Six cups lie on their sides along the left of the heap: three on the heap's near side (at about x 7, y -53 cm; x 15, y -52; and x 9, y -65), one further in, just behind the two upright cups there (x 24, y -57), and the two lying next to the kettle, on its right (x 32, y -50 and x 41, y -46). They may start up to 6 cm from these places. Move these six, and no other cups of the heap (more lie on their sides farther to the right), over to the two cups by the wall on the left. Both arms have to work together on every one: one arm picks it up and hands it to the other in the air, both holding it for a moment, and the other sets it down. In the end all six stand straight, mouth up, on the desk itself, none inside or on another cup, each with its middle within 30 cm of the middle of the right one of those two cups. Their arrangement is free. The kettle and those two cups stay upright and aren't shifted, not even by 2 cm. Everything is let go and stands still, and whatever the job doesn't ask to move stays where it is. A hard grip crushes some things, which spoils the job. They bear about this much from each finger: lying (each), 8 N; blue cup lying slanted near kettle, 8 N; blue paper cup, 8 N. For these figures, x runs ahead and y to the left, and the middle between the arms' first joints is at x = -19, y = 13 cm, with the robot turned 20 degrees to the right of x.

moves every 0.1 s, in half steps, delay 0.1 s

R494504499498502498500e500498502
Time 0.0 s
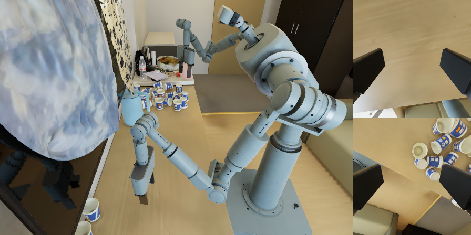C534 R512630567497600501445498584087e555613611 L469674366500600503515497599088e534651352

R478512501495506497500e503490508 L501502506
R456526504493510493500e504480516 L501500506
R439544515493518491500e507470523 L501500504
R428562533492526489500e512464529
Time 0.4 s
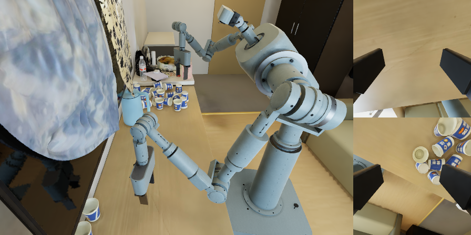C534 R505635567501600496450504587087e556611613 L469674366500600503515497599088e534651352

R423580556494532489500e517460532
R425596584499536490500e519458534
R436604614503540493500e523458533
R451604638509542495500e525458533
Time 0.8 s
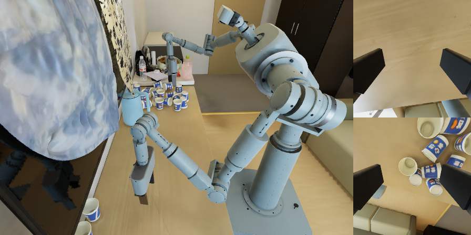C534 R489653580505600492473510596087e559603619 L469674366500600503515497599088e534651352

R469596650514538496500e522460529
R485578646514534500500e522468523
R497556622512526500500e519476519
R503532576508516499500e510484511
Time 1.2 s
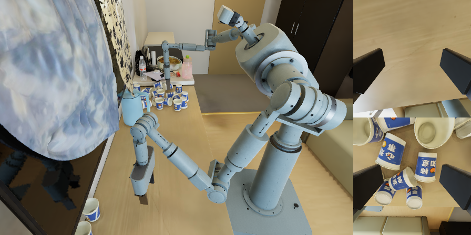C534 R482674612505600500501500600087e564596625 L469674366500600503515497599088e534651352

R502510530502506500500e505494503
R501500506
hold
hold
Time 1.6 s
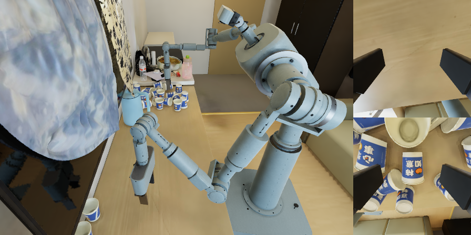C534 R482675616505600501503499600087e565594626 L469674366500600503515497599088e534651352

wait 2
R500504500500500500487 L500500500500500500494
R500510500500500500487 L500500500500500500494
R500514502502500500495
R500512502
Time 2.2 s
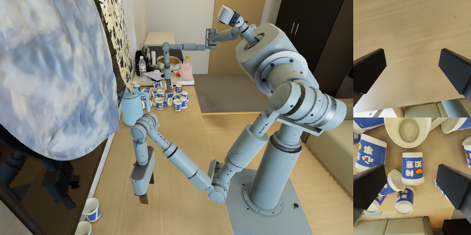C534 R482676616505600501503498600076e565595626 L469674366500600503515497599083e534651352

R500510500
R500510500
R500510500
R500508500
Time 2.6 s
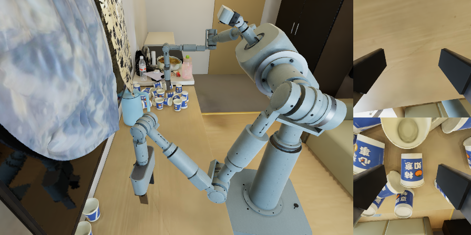C534 R482679616505600502504498600076e565596625 L469674366500600503515497599083e534651352

R500508500
R502506500
R502504500
R500506500
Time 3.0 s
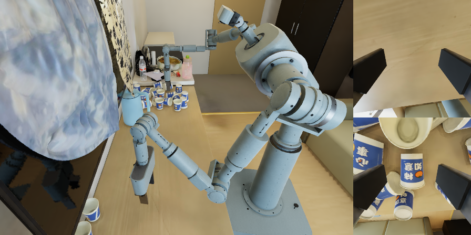C534 R482680616505600502504498600076e565596625 L469674366500600503515497599083e534651352

R500506500
R500504500
R500504500
R500506500
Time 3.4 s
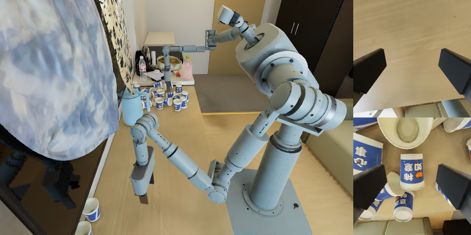C534 R482681616505600502504498600076e565596625 L469674366500600503515497599083e534651352

R500506500
R502504500
R500504500
R500504502
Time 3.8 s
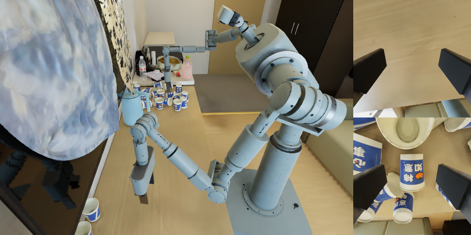C534 R482682616505600502504498600076e565597625 L469674366500600503515497599083e534651352

R500504500
R500506500
hold
hold
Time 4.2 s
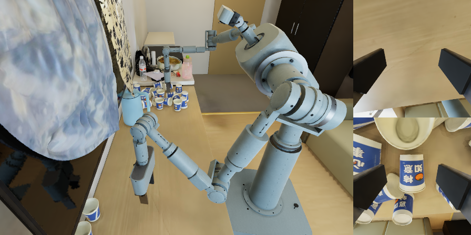C534 R482683616505600502504498600076e565597624 L469674366500600503515497599083e534651352

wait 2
R500510500
R500522500
R502528500
R502526500
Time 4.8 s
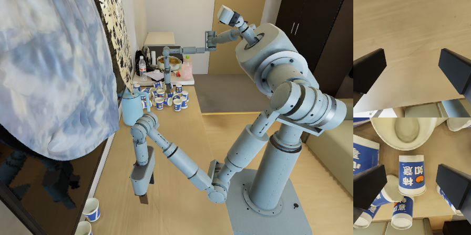C534 R482686616505600502504498600076e565598624 L469674366500600503515497599083e534651352

R502524500
R502524500
R502526500
R502526500
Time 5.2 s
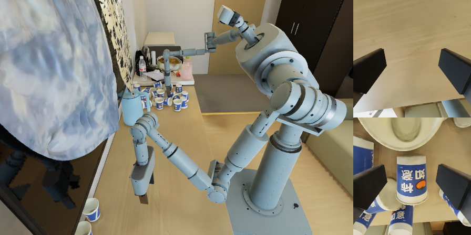C534 R482692617505600502504498600076e565601623 L469674366500600503515497599083e534651352

R502526500
R502524500
R502524500
R502524500
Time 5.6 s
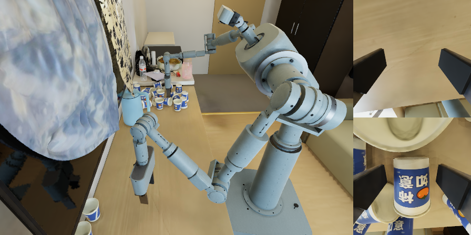C534 R482697617505600502504498600076e564602622 L469674366500600503515497599083e534651352

R502520500
R502516500
R500508500500498500480
R500502500498498500480
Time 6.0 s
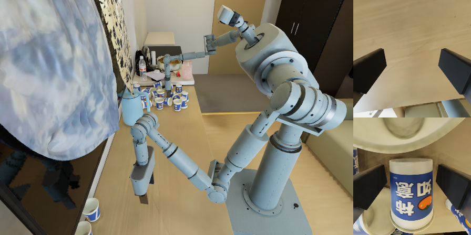C534 R483700617505600502503498600070e564604621 L469674366500600503515497599083e534651352

R500498500500500500493
hold
hold
hold
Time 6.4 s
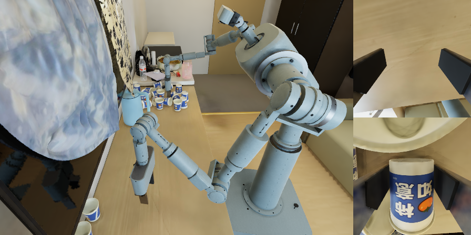C534 R483700617505600502503498600059e564604621 L469674366500600503515497599083e534651352

R500494502
R501486506
R502466514
R503450522
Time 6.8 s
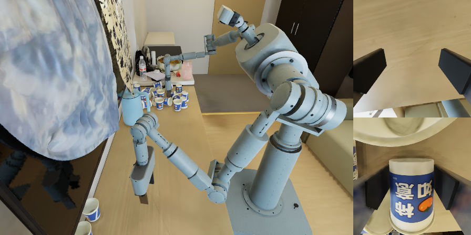C534 R484698618506600502503498600058e565602623 L469674366500600503515497599083e534651352

R502430526
R504418528
R502418526
R503424520
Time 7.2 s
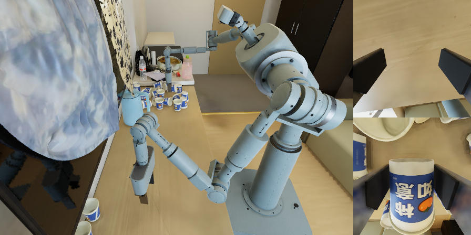C534 R485682623506600502503498600058e567596626 L469674366500600503515497599083e534651352

R499444510
R499462504
R498482500500522500500
R500496500502546502500
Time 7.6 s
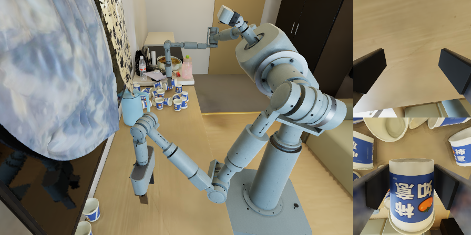C534 R485673624505600501509498600058e567593628 L469674366500600503515497599083e534651352

R500500500504568501500
R500500500504580501500
R500500500504584501500
R500500500504586501500
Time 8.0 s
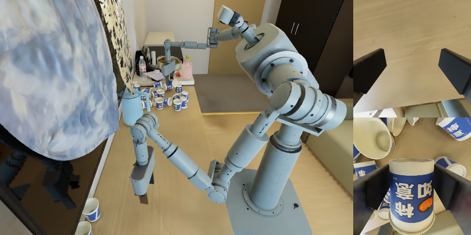C534 R484673625505600502563496578058e568593627 L469674366500600503515497599083e534651352

R500500500504584501500
R500500500504584501500
R500500498502570500500
R500500498502554500500
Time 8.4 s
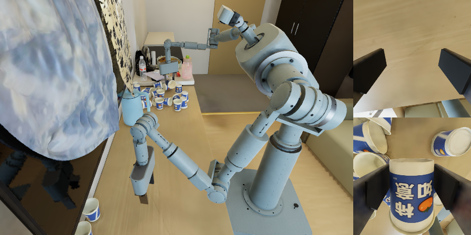C534 R484673624505600501596495528058e568595627 L469674366500600503515497599083e534651352

R500500500502528502500
hold
hold
hold
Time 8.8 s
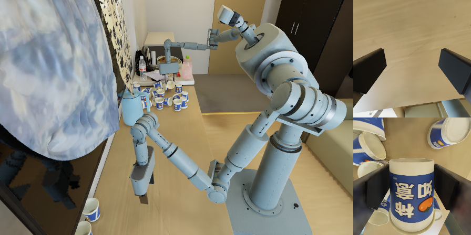C534 R484673624505600501599495516058e568596627 L469674366500600503515497599083e534651352

hold
R496504470494502501500e497508496
R485510393477504505500e501530490
R484510302457506510500e505556481
R498496236443510510500e514576474
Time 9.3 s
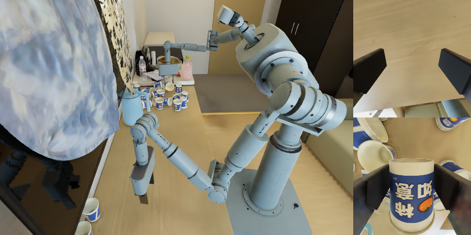C534 R482674602500599485599502512058e569602624 L469674366500600503515497599083e534651352

R525470211434512503500e524586468
R553442224431512496500e531588465
R568424268436510491500e538580466
R567428331448508489500e536562473
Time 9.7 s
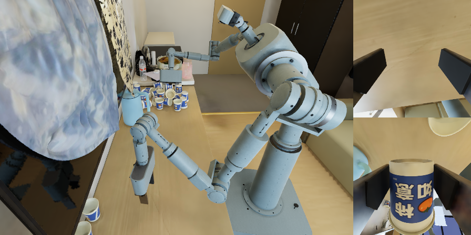C534 R490662545498580440600504501058e573617619 L469674366500600503515497599083e534651352

R547452404469504492500e526538484
R521482465490502497500e511514494
R503498493
hold
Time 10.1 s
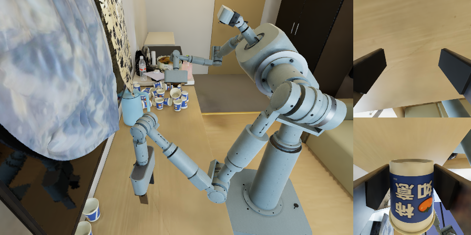C534 R496656533498571430600500498058e577623616 L469674366500600503515497599083e534651352

hold
hold
L496502513502504502500e501500504
L485510551507516505500e502502514
L474518601514532512500e506504525
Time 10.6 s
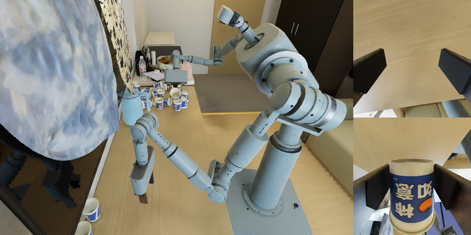C534 R496656533498571430600500498058e577623616 L467674370498600505520496598083e534651354

L470520654523546517500e510506541
L474516700529556520500e509506551
L488506738534564525500e513504561
L508492768539568529500e516504566
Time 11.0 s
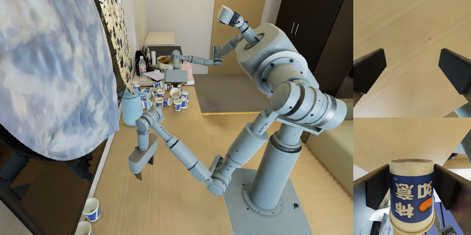C534 R496656533498571430600500498058e577623616 L460678411488595528559484579083e536652363

L531470784543566530500e518500570
L556446787547564532500e519498574
L578426778549560533500e522496572
L596410757549554533500e522494568
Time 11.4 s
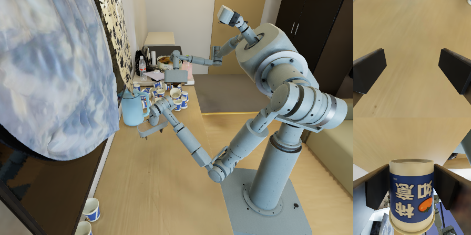C534 R496656533498571430600500498058e577623616 L468669464488579560589482541083e539652376

L603402726545546530500e519490564
L600400686540536525500e516490558
L590408645535528521500e515490548
L569428603527520516500e513492534
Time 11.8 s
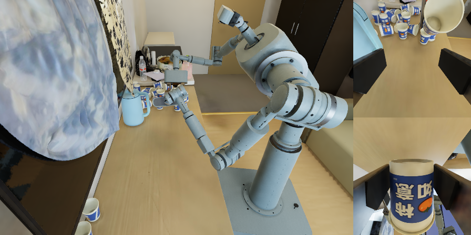C534 R496656533498571430600500498058e577623616 L489647512497551586600498505083e543650388

L543460557515512508500e507494521
L517484520505504503500e501498508
L503498504
hold
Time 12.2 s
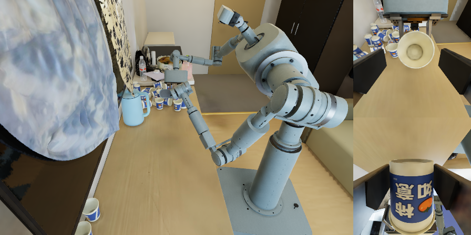C534 R496656533498571430600500498058e577623616 L495641520500545589600501499083e545649393

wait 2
L503504520e502496512
L508516557e505486534
L511518565e505484538
L509508535e503492520
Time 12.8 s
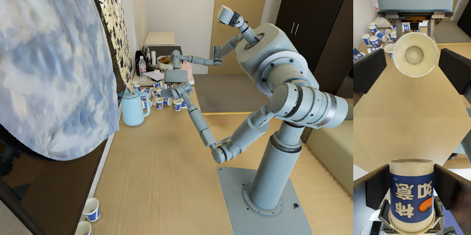C534 R496656533498571430600500498058e577623616 L496644527500545589600501500083e545648395

L501502508e505498509
Le509500507
Le509500507
Le509500507
L500500500500500500484
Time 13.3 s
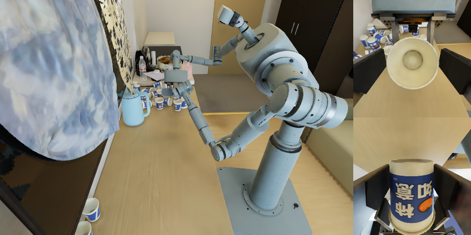C534 R496656533498571430600500498058e577623616 L497644530500545589600501500083e544647397

L500500500500500500484
L500500500500500500494
hold
hold
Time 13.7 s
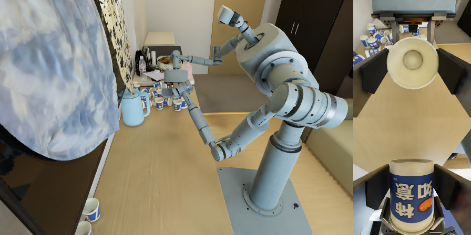C534 R496656533498571430600500498058e577623616 L497644529500545589600501500068e544647397

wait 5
R500500500500500500518
R500500500500500500518
R500500500500500500505
hold
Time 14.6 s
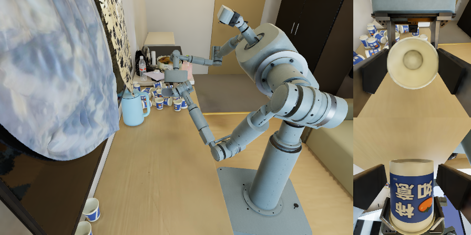C534 R496656533498571430600500498076e577623616 L497644529500545589600501500068e544647397

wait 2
R500486512
R501472524
R500454542
R500440557
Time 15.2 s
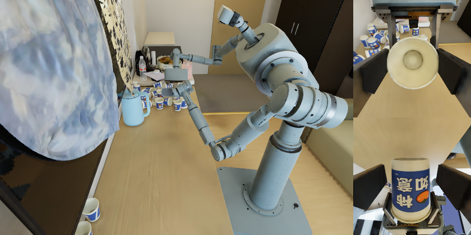C534 R497651537499571429600500499076e577621618 L497644529500545589600501500068e544647397

R499462536
R497490510
hold
hold
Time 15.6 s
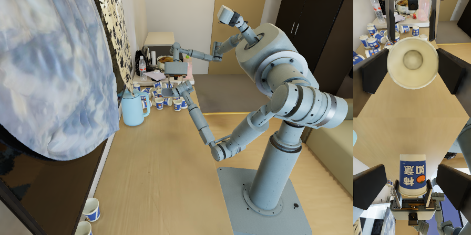C534 R496645543498571430600501498076e577617621 L497644529500545589600501500068e544648396

L491504491e499502496
L466518462496494499500e502506488
L434536421490488497500e504512475
L404554380485484496500e505518463
L386570339481478495500e507522450
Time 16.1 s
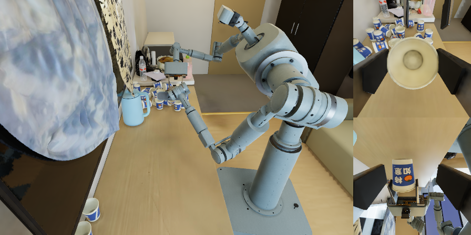C534 R496645543498571430600501498076e577617621 L484651515495551586600500506068e545650392

L380578299477474495500e510524442
L385584262473472494500e513524435
L399584232471470492500e514524431
L422576208470468490500e518522429
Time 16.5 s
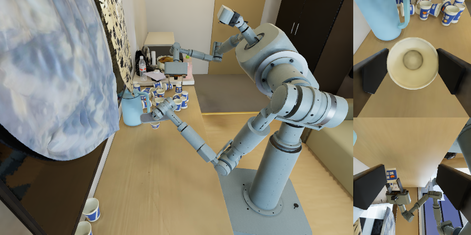C534 R496645543498571430600501498076e577617621 L461668466482567572597498526068e547654379

L450566194468466488500e522520428
L478552194468466488500e522516430
L508538204470468488500e525514434
L533524224474468488500e523510438
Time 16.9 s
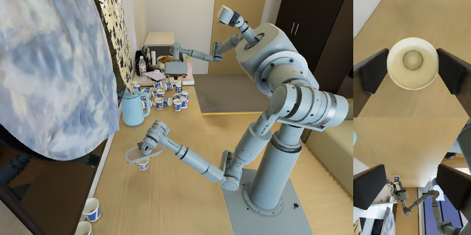C534 R496645543498571430600501498076e577617621 L456679402475584549587498548068e551658365

L550510256476470489500e522508444
L557500296478474489500e519504453
L558492340484480490500e513502462
L546490386489484494500e510502472
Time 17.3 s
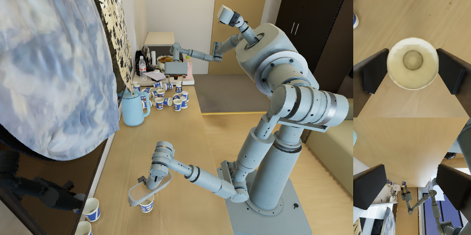C534 R496645543498571430600501498076e577617621 L468680358475592530577500564068e555659356

L529494433493490497500e508502485
L511498476e505500495
L501500496
hold
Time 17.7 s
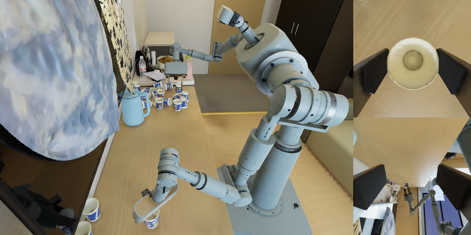C534 R496645543498571430600501498076e577617621 L472679349475593526574501568068e556659353

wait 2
L500512500
L500522500
L502526502
L500526500
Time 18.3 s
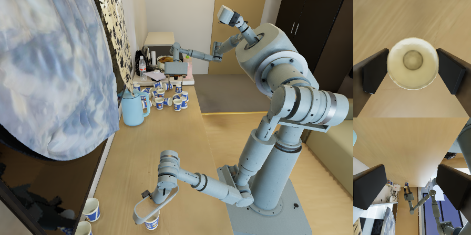C534 R496645543498571430600501498076e577617621 L472683349475593526574501567068e558660353

L500526500e510502517
L502526502e511502521
L500520502
L500514500
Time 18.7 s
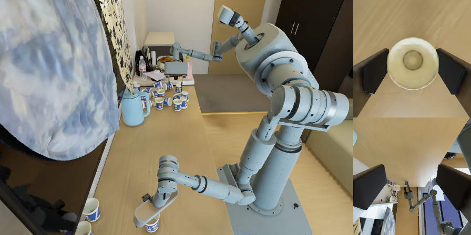C534 R496645543498571430600501498076e577617621 L471688349475593526574501567068e560660355

L500506500500500500515
L502502500500500500515
L502500500500500500505
hold
